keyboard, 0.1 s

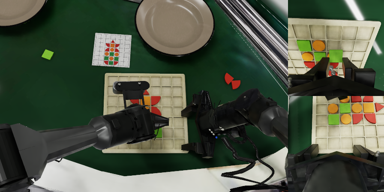R 154 844 239, -51 86 1, 2 0 100, 76. L 13 827 251, -2 95 31, -100 0 -5, 24. Camera 865, 5 93 36, 100 -5 0

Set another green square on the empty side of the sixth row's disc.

R> x1 L> x12
